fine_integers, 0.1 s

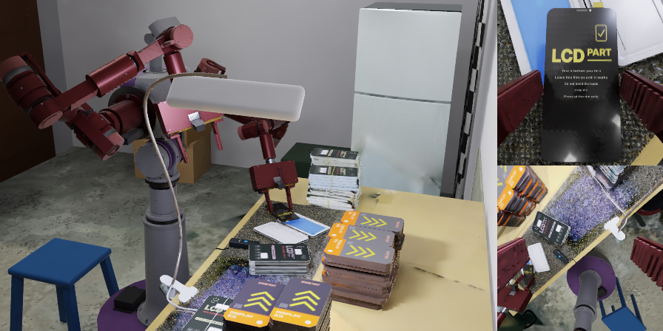R 349 -395 390, 30 0 -96, -66 -72 -20, 92. L 427 71 43, 34 -36 -87, -72 -69 0, 69. Camera 949 -1674 865, -32 88 -34, 94 35 0
34874,-39512,38991,-27849,11254,-4246,9200,42730,7096,4325,26246,-11224,6981,6946

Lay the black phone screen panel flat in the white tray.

34874,-39512,38991,-27854,11249,-4215,9200,43063,6499,4252,26393,-10987,6927,5816
